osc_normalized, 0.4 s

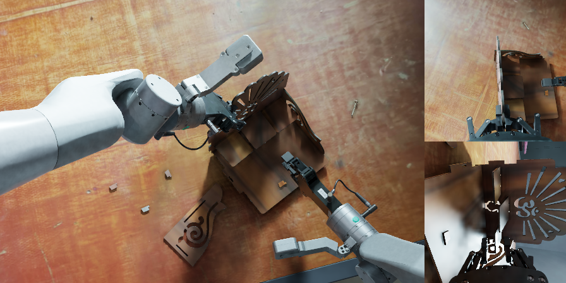R 348 -148 75, 86 43 -29, 26 13 96, 23. L 441 -40 194, 23 -52 -82, -88 -47 5, 3. Camera 143 44 1075, 26 -5 -96, -17 -98 0

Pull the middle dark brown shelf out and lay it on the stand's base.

[0.061, 0.043, -0.017, 0.007, -0.025, -0.004, 0.31, 0.001, -0.009, -0.014, 0.002, 0.001, -0.011, 0.99]
